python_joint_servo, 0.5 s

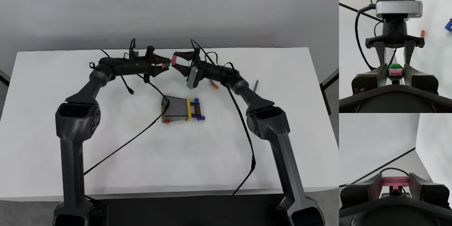R joints 7 165 -126 -67 -60 -10, 576 23 145, 40 92 -1, -46 19 -87, 43. L joints -7 145 -110 -83 59 4, 541 63 172, 29 -89 -35, -45 19 -87, 27. Camera 20 38 954, 38 2 -93, -1 -100 -2
right.servo_j([0.124, 2.887, -2.199, -1.175, -1.039, -0.175])
right.gripper.move(0.043)
left.servo_j([-0.119, 2.536, -1.927, -1.442, 1.038, 0.069])
left.gripper.move(0.027)

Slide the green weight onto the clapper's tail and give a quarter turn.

right.servo_j([0.126, 2.882, -2.188, -1.171, -1.047, -0.190])
right.gripper.move(0.000)
left.servo_j([-0.143, 2.458, -1.759, -1.563, 0.917, 0.188])
left.gripper.move(0.000)
